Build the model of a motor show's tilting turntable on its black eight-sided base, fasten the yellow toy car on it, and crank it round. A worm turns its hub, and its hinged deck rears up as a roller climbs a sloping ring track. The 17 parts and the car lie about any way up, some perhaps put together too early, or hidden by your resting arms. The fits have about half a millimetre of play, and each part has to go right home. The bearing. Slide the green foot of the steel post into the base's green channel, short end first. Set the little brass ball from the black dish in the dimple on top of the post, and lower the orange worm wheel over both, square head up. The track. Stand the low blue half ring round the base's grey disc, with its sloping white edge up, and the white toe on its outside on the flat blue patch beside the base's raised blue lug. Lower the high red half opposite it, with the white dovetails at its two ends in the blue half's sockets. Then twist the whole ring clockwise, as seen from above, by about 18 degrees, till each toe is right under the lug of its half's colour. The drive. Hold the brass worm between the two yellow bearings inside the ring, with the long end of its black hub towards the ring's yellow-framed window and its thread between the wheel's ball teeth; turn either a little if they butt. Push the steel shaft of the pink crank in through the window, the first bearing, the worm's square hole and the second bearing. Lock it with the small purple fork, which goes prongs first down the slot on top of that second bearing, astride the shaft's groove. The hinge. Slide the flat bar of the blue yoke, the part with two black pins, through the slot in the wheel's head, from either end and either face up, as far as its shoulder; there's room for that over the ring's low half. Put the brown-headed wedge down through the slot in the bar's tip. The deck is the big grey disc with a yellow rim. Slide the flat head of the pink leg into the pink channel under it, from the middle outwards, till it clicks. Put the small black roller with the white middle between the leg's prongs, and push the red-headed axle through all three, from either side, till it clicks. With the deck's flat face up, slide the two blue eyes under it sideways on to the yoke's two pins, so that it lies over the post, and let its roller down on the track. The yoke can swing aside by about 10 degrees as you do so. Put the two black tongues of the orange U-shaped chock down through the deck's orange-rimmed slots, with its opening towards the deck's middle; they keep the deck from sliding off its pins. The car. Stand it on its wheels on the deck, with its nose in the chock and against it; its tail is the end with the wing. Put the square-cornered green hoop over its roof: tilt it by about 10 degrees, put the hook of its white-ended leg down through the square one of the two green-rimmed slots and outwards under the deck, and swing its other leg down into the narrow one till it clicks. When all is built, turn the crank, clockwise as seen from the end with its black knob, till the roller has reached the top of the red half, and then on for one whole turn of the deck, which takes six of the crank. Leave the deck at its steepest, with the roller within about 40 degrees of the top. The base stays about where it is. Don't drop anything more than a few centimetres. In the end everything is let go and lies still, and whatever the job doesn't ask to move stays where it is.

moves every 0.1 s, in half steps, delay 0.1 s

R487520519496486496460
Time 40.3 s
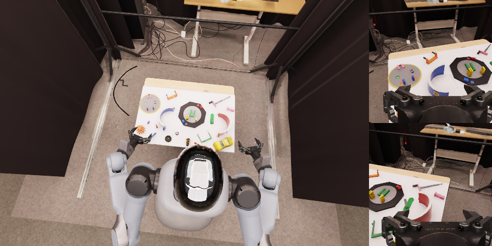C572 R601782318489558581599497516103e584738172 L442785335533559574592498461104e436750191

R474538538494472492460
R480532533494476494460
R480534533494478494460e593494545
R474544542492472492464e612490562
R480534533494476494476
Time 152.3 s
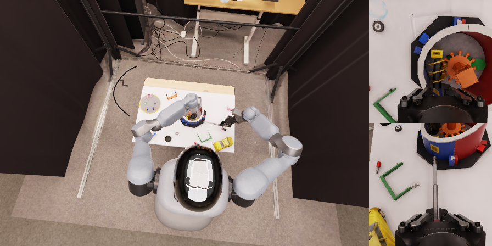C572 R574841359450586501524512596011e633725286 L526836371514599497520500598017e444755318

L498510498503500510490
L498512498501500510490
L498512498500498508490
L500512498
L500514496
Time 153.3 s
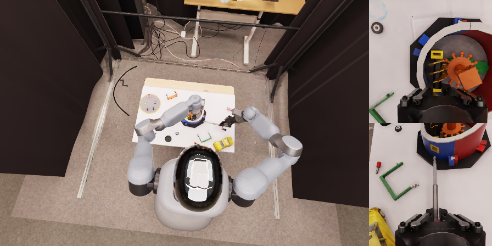C572 R574841359450586501524512596011e633725286 L526840372507600499520499598017e448755319

L500508494
L500500500
hold
hold
hold
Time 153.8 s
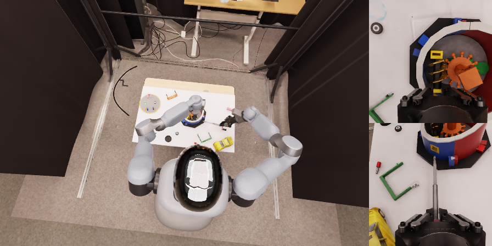C572 R574841359450586501524512596011e633725286 L526840372506600499520499598017e449755320

hold
L500502498496500500490
L500502496492500500490
L500504496490500501490
L500504496490498503490
L500506496
L500508496
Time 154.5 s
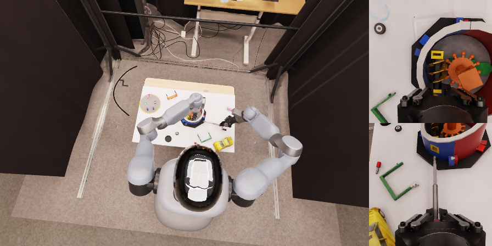C572 R574841359450586501524512596011e633725286 L526840371505600493520506598017e451753321

L500500500
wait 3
L500502498498500500490
L500502498494498498490
L500502498494498498490
L500504498494498498490
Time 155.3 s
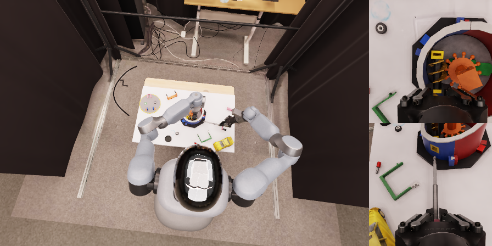C572 R574841359450586501524512596011e633725286 L526840371505599491519508598017e453753322

L500506498
L500508496498498502490
L500506496
L500506496
L500500500
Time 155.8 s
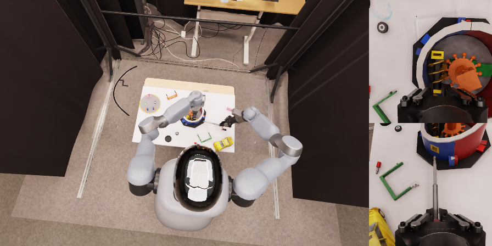C572 R574841359450586501524512596011e633725286 L526841371505599489518510598017e454752322

hold
hold
hold
hold
L500500500500500500508
hold
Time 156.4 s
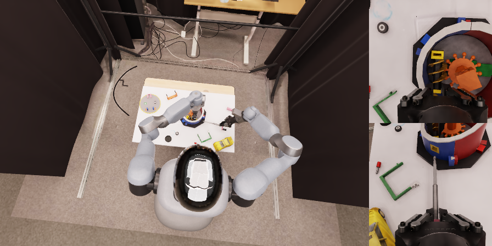C572 R574841359450586501524512596011e633725286 L526841371505599489518510598017e454752322

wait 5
L500502498
hold
L500504498
L500504498
L500506498
L498506498
L498506498
L500504496
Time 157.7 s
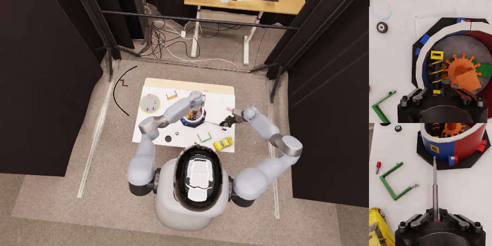C572 R574841359450586501524512596011e633725286 L526841372505599489518510598017e454752322

L500504496
L500504496
L500504496
L500504496
L500502498
L500502498
hold
L500502498502502498500
L500500498504502498500
L500498496504502498500
L500498498502504498500
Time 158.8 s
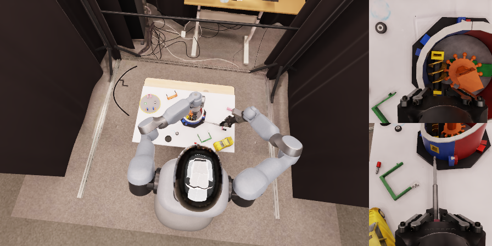C572 R574841359450586501524512596011e633725286 L526841371505599490519509598017e453753321

L500498498
L498498498500504500500
hold
hold
hold
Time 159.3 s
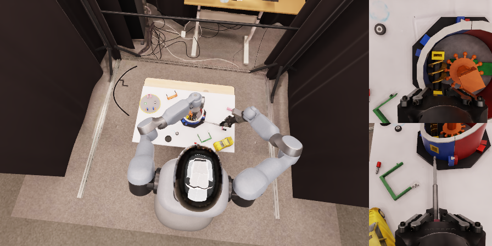C572 R574841359450586501524512596011e633725287 L526842371506599491521508597017e452753321

hold
R496498502496498502491 L500496500
R492496504490498507490 L500496502
R494496508490500507491 L500496502
R500500508 L500496502
R496500506 L500498502
